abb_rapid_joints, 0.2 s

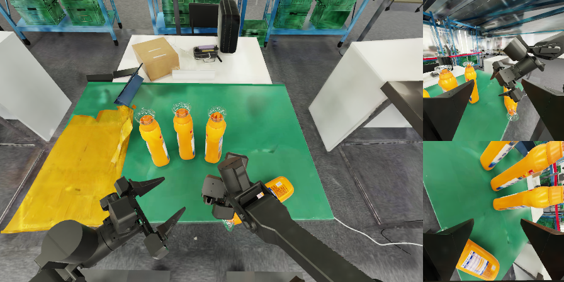R joints 32 77 40 -12 9 -54, 312 -87 201, 65 22 -73, 76 -21 62, 85. L joints -33 36 13 21 18 0, 212 48 327, 63 -78 -2, -78 -63 1, 86. Camera 68 -34 762, 57 -2 -82, 1 -100 3
T_ROB_R: MoveAbsJ [32.3,76.5,40.3,-11.5,9.4,-54.0], vmax, fine, tool0;
T_ROB_R: g_MoveTo 85.2;
T_ROB_L: MoveAbsJ [-33.1,36.1,13.4,21.3,18.0,-0.1], vmax, fine, tool0;
T_ROB_L: g_MoveTo 86.0;

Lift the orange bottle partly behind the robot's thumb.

T_ROB_R: MoveAbsJ [32.6,84.8,43.2,-23.0,10.3,-67.4], vmax, fine, tool0;
T_ROB_R: g_MoveTo 85.1;
T_ROB_L: g_MoveTo 85.7;
